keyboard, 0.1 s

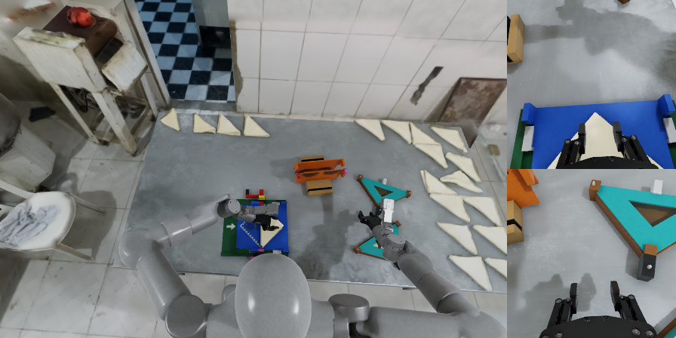R 515 1162 409, 2 67 74, 100 5 -8, 41. L 97 1155 369, 77 64 -1, -2 0 -100, 35. Camera 1227, 0 87 49, 100 0 0

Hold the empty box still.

R> d16 f5 w3 k1 e4 L> f1 s1
